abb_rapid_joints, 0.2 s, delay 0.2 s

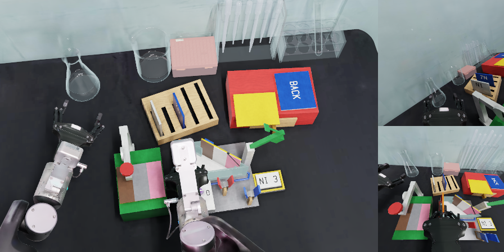R joints 14 3 -49 -102 42 39 -63, 458 31 108, 82 8 -56, 11 -99 3, 5. L joints -11 35 25 -81 -15 -8 2, 579 251 128, 96 -26 -8, -27 -89 -36, 69. Camera 96 35 1084, 42 -2 -91, -4 -100 0
T_ROB_R: MoveAbsJ [14.5,3.1,-48.8,-102.1,42.4,39.1,-62.7], vmax, fine, tool0;
T_ROB_R: g_MoveTo 4.9;
T_ROB_L: MoveAbsJ [-11.2,35.3,25.5,-81.5,-15.2,-7.7,2.3], vmax, fine, tool0;
T_ROB_L: g_MoveTo 69.4;

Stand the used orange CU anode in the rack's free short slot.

T_ROB_R: MoveAbsJ [15.4,1.1,-46.6,-106.7,44.7,45.2,-66.4], vmax, fine, tool0;
T_ROB_R: g_MoveTo 0.0;
